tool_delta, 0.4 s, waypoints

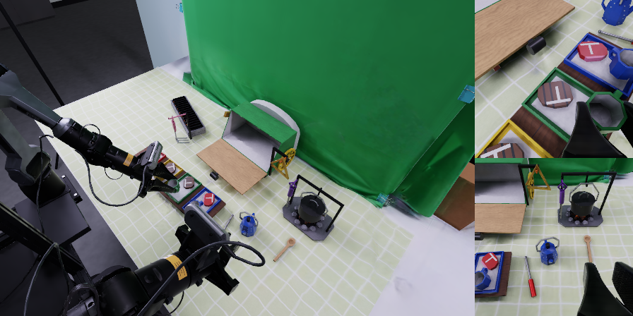R -13 481 200, 59 56 58, 70 -1 -71, 20. L -196 619 439, 77 64 -5, -6 1 -100, 31. Camera 698, 0 75 66, 100 0 0

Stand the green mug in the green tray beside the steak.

R498501502500499500501 L487497513501500499489
